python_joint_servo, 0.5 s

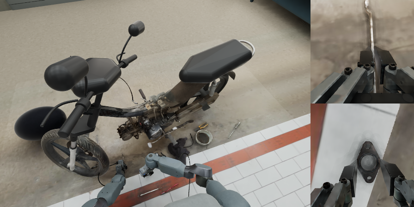R joints -31 85 -39 59 -36 -24 -62, 353 75 67, -7 16 -98, 93 38 -1, 34. L joints 32 -56 58 -50 -81 -7 -13, 513 269 12, 64 -8 -77, -12 -99 0, 5. Camera 112 74 1493, 53 -14 -83, -26 -96 0
right.servo_j([-0.548, 1.480, -0.686, 1.030, -0.630, -0.419, -1.090])
right.gripper.move(0.034)
left.servo_j([0.562, -0.980, 1.013, -0.875, -1.407, -0.123, -0.235])
left.gripper.move(0.005)

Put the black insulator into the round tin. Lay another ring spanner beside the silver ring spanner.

right.servo_j([-0.592, 1.318, -0.645, 1.298, -0.631, -0.619, -1.144])
right.gripper.move(0.000)
left.servo_j([0.554, -0.868, 1.014, -1.082, -1.401, -0.106, -0.321])
left.gripper.move(0.000)
